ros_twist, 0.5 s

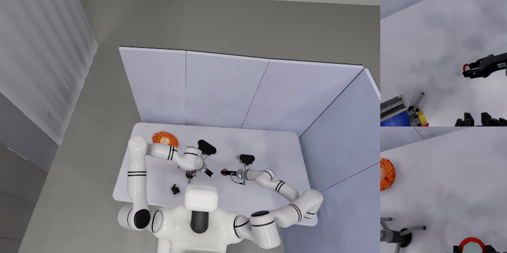R 343 -167 91, 33 45 -83, 15 -90 -42, 41. L 283 -46 244, 14 -28 -95, -60 -79 14, 20. Camera -119 42 1399, 50 1 -86, 6 -100 2

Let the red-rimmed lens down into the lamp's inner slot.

right_twist: {linear: {x: -0.014, y: 0.026, z: 0.029}, angular: {x: 0.10, y: -0.54, z: 0.44}}
right_gripper: {position: 0.029}
left_twist: {linear: {x: -0.001, y: 0.000, z: 0.000}, angular: {x: 0.00, y: 0.00, z: 0.00}}
left_gripper: {position: 0.019}
